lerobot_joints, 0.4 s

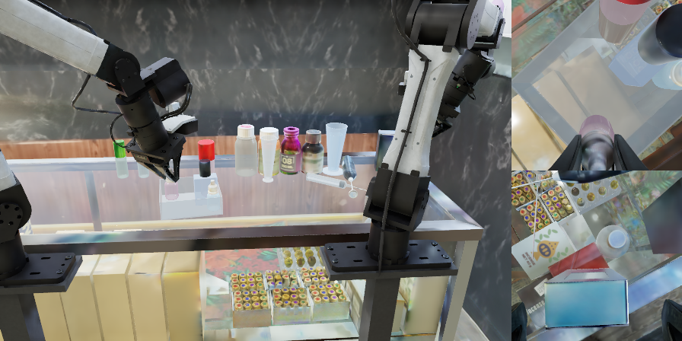R joints -43 107 90 -81 -24 -107, 281 -478 135, 19 38 -90, 89 -47 -1, 81. L joints -54 81 50 -36 -8 -19, 201 70 85, 34 -22 -91, -56 -83 -1, 20. Camera -561 -50 409, 92 -6 -39, -7 -100 0
{"right_j1.pos": -43.1, "right_j2.pos": 107.3, "right_j3.pos": 90.5, "right_j4.pos": -80.9, "right_j5.pos": -24.4, "right_j6.pos": -107.1, "right_grip.pos": 82, "left_j1.pos": -54.4, "left_j2.pos": 80.8, "left_j3.pos": 49.8, "left_j4.pos": -36.3, "left_j5.pos": -8.5, "left_j6.pos": -18.5, "left_grip.pos": 20}

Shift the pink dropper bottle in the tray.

{"right_j1.pos": -43.1, "right_j2.pos": 107.3, "right_j3.pos": 90.5, "right_j4.pos": -80.9, "right_j5.pos": -24.4, "right_j6.pos": -107.1, "right_grip.pos": 83, "left_j1.pos": -55.5, "left_j2.pos": 79.0, "left_j3.pos": 46.5, "left_j4.pos": -33.9, "left_j5.pos": -7.7, "left_j6.pos": -17.0, "left_grip.pos": 14}
